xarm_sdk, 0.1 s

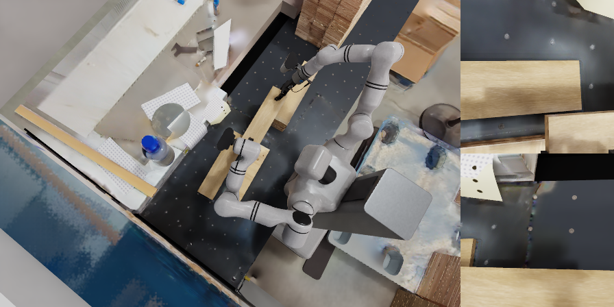R 345 -294 162, 30 27 -92, 17 -96 -23, 62. L 325 26 163, 8 -26 -96, 6 -96 27, 62. Camera 210 329 1306, 14 -20 -97, -82 -57 0
right.set_servo_cartesian([345.2, -294.2, 162.4, -166.2, -19.2, 5.2])
right.set_gripper_position(850)
left.set_servo_cartesian([324.6, 25.9, 163.1, 164.4, -3.5, 4.3])
left.set_gripper_position(850)

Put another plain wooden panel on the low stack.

right.set_servo_cartesian([337.8, -316.4, 164.2, -165.5, -19.0, 4.5])
left.set_servo_cartesian([319.5, -12.6, 166.2, 162.8, -3.7, 4.0])
